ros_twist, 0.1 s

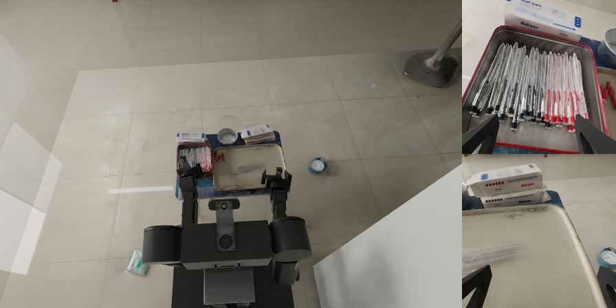R 434 -250 72, 94 -7 -35, -8 -100 -3, 99. L 474 177 94, 82 2 -57, 15 -97 19, 70. Camera -197 -27 1294, 52 0 -85, -4 -100 -2

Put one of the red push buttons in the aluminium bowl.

right_twist: {linear: {x: -0.030, y: -0.069, z: 0.004}, angular: {x: -0.01, y: -0.02, z: -0.16}}
right_gripper: {position: 0.099}
left_twist: {linear: {x: 0.068, y: -0.126, z: -0.001}, angular: {x: -0.03, y: 0.43, z: 0.03}}
left_gripper: {position: 0.060}
